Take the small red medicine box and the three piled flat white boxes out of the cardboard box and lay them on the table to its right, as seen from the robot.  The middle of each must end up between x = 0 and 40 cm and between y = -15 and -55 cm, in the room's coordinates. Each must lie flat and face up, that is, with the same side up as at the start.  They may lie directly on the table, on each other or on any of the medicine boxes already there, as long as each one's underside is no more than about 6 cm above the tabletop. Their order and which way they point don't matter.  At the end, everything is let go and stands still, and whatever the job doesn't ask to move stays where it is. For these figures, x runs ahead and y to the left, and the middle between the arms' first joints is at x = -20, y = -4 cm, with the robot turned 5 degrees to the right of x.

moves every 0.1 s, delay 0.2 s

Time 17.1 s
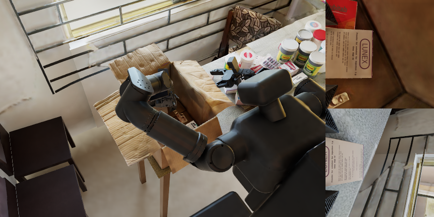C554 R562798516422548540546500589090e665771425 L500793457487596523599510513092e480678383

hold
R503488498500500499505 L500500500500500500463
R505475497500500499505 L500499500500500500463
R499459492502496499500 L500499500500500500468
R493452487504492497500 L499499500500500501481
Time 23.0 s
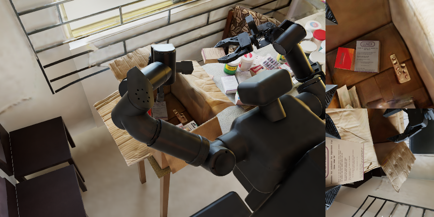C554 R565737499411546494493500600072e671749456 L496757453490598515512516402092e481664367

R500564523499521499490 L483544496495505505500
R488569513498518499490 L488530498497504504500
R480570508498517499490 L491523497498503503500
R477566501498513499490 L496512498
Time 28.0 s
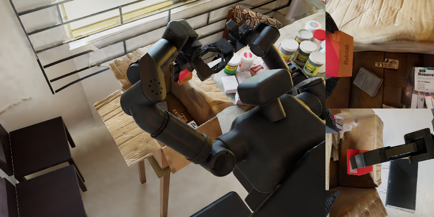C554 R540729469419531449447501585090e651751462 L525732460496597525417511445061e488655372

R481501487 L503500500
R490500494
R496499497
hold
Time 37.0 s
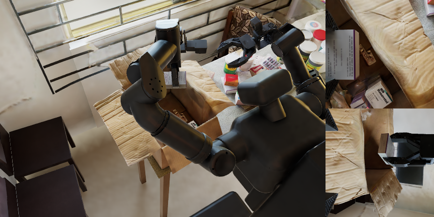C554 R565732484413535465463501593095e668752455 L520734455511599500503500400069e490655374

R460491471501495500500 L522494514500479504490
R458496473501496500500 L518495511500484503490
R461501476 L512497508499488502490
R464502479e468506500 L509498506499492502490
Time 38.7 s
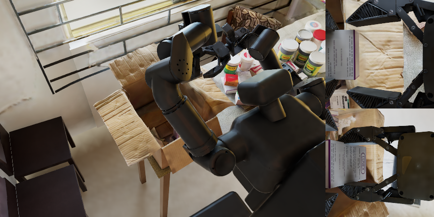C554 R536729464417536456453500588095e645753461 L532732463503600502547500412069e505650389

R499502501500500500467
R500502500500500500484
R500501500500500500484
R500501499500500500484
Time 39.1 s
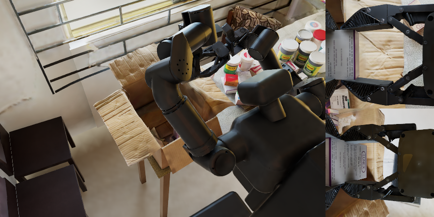C554 R536729465417536457454500589073e645753461 L532732463503600502547500412069e505650389

R500501499
R500501500
R500501500
R500501499
R500501499
R500501500
R500501500
R500501499
R500501499
R500501500
R500502500
R500501499
R501501499
R501501499
R500501500
R500501500
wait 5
R501501500 L501500500500500500524
L501500500500500500524
R502501500 L500500500500500500519
R503500501 L498501500500500500508
R515499507 L488501495
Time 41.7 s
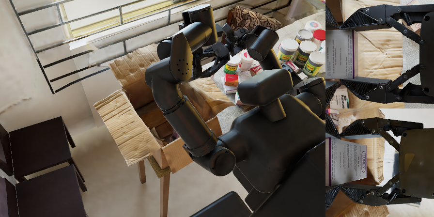C554 R536729465417536457453500589073e646753461 L533731463503600501547500411087e505650389

R526498513 L479501491
R542500528500504500490 L474501489
R554502538500507500490 L475500489
R553506548500516501490 L484500493
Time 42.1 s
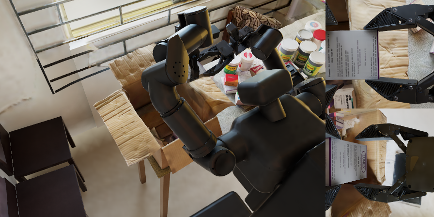C554 R543730468417536456453500588073e651753460 L528732460504600501546499411092e502650386

R546509551500522501490 L492500498e494504498
R541515550499524501490 L497501500e496504501
R539518549499525501490 L498502500
R531527543499526501490 L498502500
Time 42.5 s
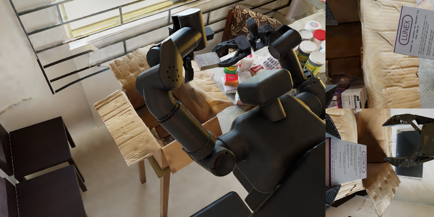C554 R562732488409535477475500597073e665756453 L524731458504600502546500411092e498651382

R524533539499527502490 L498502500
R514544530498526502490e488531452 L498502500
R507550525498525501490 L497502500
R492557514498521500490 L497501500
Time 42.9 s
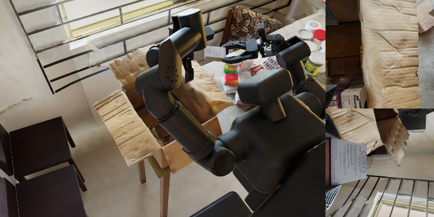C554 R573744507407533513514500599073e668764438 L524731458504600502546500411092e498651382

R481562508498518499490 L497501500
R476559499498510499490 L497502500
R476554495498505499490 L497502500
R487541497e506500489 L497502500
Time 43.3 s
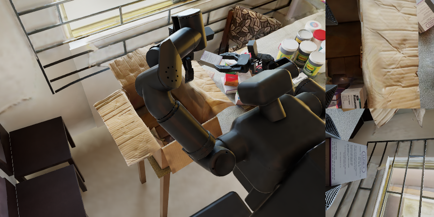C554 R570767515415534540543500590073e661773421 L524731458504600501546499411092e498651382

R494530496e514497496 L498502500
R502520501 L498502500
R501515499 L498501500
R501506500 L498501500
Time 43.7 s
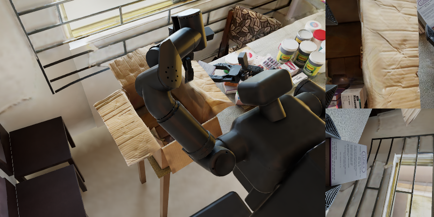C554 R565782514417535543546501589073e661774415 L524731458504600502546500411092e498651382

R501502501e506498503 L498501500
R500498501e505498504 L498501500
L498501500
hold
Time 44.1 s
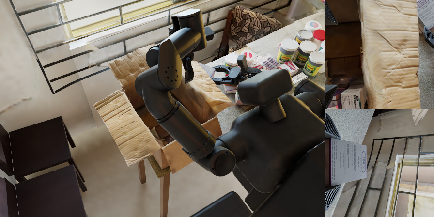C554 R565785514417536543546501589073e663773415 L524731458504600502546500411092e498651382

R501498501
R501498501
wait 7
R500500500500500500528
R501500500500500500528
R502500500500500500523
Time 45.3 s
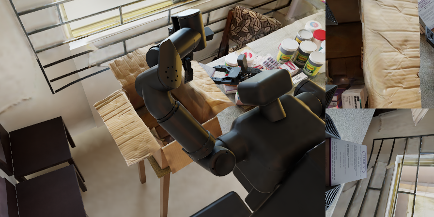C554 R565785514417536543546501589074e664773415 L523732458503600502546500411092e498651383

R502500499500500499510e510496503
R505490496e513495504
R508482494
R518472495499500496500
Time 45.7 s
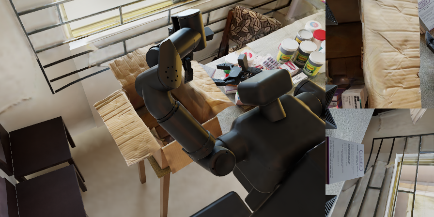C554 R566784514417536543546501589100e665772416 L523732458503600502546500411092e498651383

R528468495496500492500
R528470499497500491500
R523477502498500492500
R516486501498500494500
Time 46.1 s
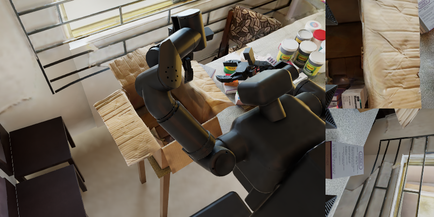C554 R574775511420545541546501589100e670770421 L523732458503600502546500411092e498651383

R512489502498500495500
R505494501
R501495502
hold
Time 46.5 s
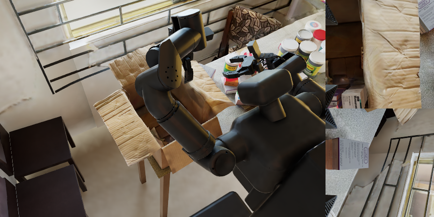C554 R581770511425553539546501589100e672767428 L523732458503600502546500411092e498651383

hold
hold
hold
hold
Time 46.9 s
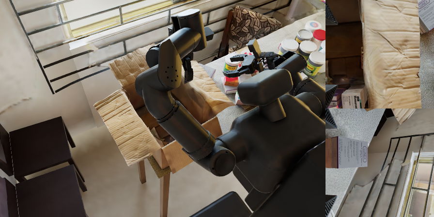C554 R581769511425553539546500589100e672766429 L523732458503600502546500411092e498651383

hold
hold
hold
hold
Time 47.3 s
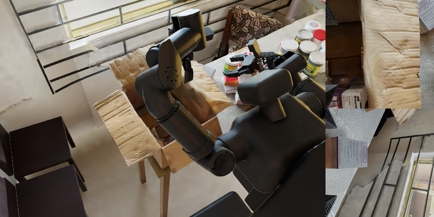C554 R581769511425553539546500589100e672766429 L523732458503600502546500411092e498651383

hold
hold
hold
hold
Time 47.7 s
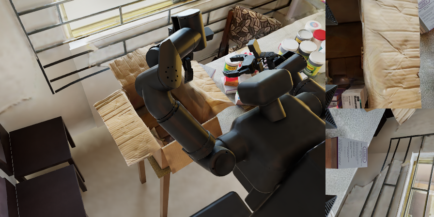C554 R581769511425553539546500589100e672766429 L523732458503600502546500411092e498651383

done
